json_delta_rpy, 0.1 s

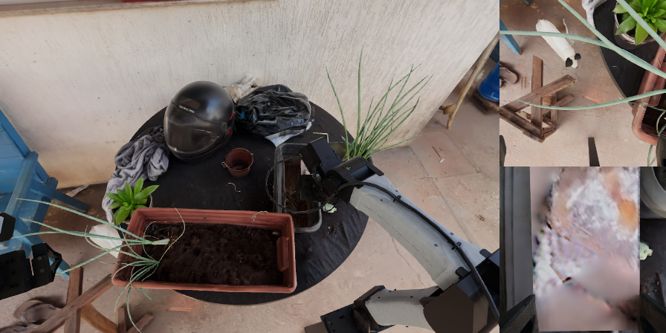R 320 -285 175, 39 -16 -91, -38 -93 0, 65. L 274 356 310, 47 1 -88, 1 -100 -1, 98. Camera 37 -3 800, 55 -17 -82, -30 -95 0

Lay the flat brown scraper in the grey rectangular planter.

{"right": {"position": {"x": 3.7, "y": 2.4, "z": -5.6}, "rotation": {"roll": 0.0, "pitch": 0.3, "yaw": 0.1}, "grip": 0.56}}
